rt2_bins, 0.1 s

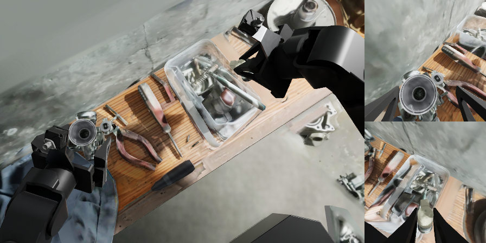R 533 -213 127, 52 35 -78, 50 -86 -5, 21. L 588 91 80, 54 -65 -54, -77 -64 0, 79. Camera 391 10 691, 20 -13 -97, -55 -84 0

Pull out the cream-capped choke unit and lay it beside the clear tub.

0 124 117 125 124 136 124 255 125 133 133 128 128 128 51
